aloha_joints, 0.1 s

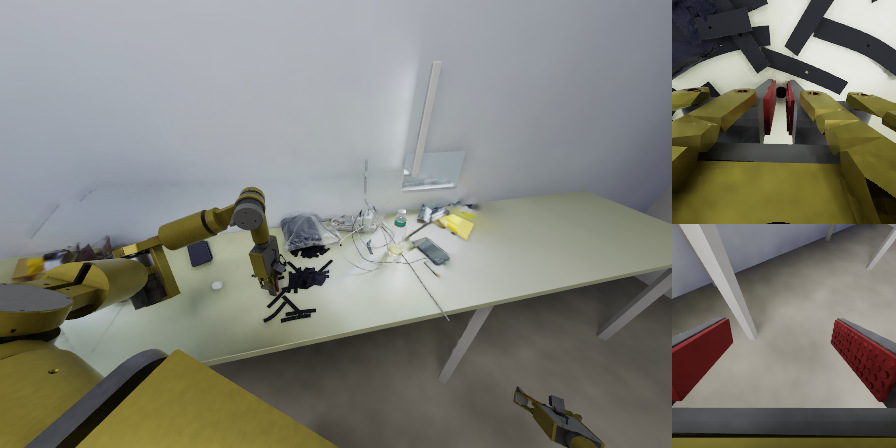R joints -100 91 -104 92 -23 -37 -156, 568 -426 -208, 74 -2 -67, 0 -100 4, 83. L joints -131 -52 139 -111 -56 106 24, 436 426 16, 1 0 -100, -98 -20 -1, 9. Torso joints 93. Base. Head 24 34. Camera 52 22 636, 75 34 -56, 41 -91 0
[-2.280, -0.910, 2.427, -1.943, -0.979, 1.856, 0.425, 0.11, -1.751, 1.587, -1.819, 1.609, -0.403, -0.653, -2.723, 1.00, 0.093, 0.000, 0.000, 0.000, 0.419, 0.596]

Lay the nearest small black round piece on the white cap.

[-2.280, -0.910, 2.427, -1.942, -0.979, 1.856, 0.425, 0.05, -1.751, 1.587, -1.819, 1.609, -0.403, -0.653, -2.723, 1.00, 0.093, 0.000, 0.000, 0.000, 0.419, 0.596]
